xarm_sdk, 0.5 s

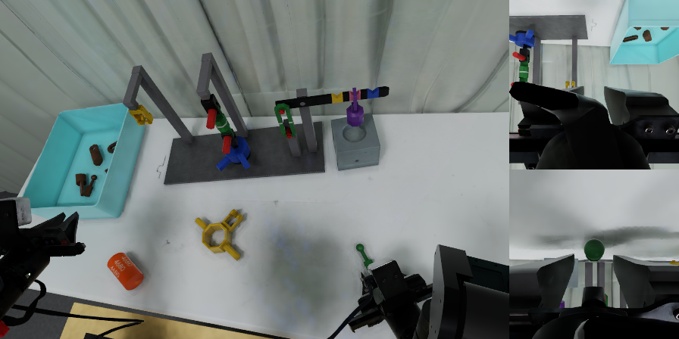R 320 -212 17, 74 45 -50, -52 85 0, 42. L 289 321 244, 87 13 -47, -15 99 1, 27. Camera 165 -189 705, 45 32 -84, 20 -95 -26
right.set_servo_cartesian([320.0, -211.8, 17.0, -179.6, 59.9, -148.0])
right.set_gripper_position(422)
left.set_servo_cartesian([288.9, 320.7, 243.6, 179.0, 62.2, -172.5])
left.set_gripper_position(266)

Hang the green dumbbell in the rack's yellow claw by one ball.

right.set_servo_cartesian([323.5, -211.7, 13.2, -179.4, 59.9, -148.3])
right.set_gripper_position(0)
left.set_servo_cartesian([288.8, 320.9, 243.6, 179.0, 62.1, -172.5])
left.set_gripper_position(273)
